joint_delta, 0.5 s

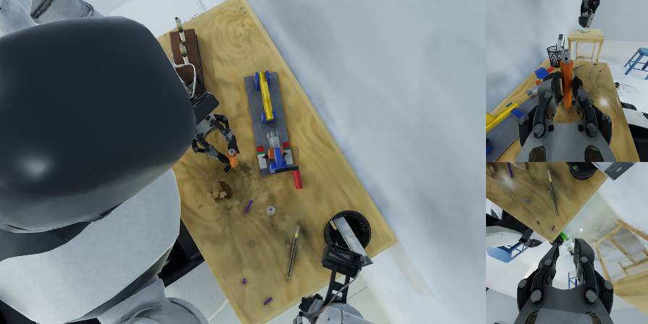R joints 35 13 -47 -128 -14 -9 72, 239 -343 178, 4 18 -98, 64 -76 -11, 27. L joints 67 -48 -13 -86 71 -11 42, 243 2 121, 26 -97 0, -97 -26 -1, 18. Camera 155 -197 1359, 8 14 -99, 86 -51 0

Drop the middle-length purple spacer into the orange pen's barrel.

R323222387532658919235501 L500500500500500500500482
